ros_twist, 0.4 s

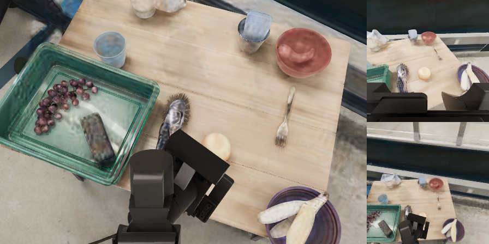R 288 23 150, 75 -27 -60, -34 -94 0, 74. Camera 148 1 756, 37 12 -92, 31 -95 0

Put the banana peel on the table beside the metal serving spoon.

twist: {linear: {x: -0.018, y: -0.274, z: 0.041}, angular: {x: -0.03, y: -0.16, z: -0.20}}
gripper: {position: 0.074}
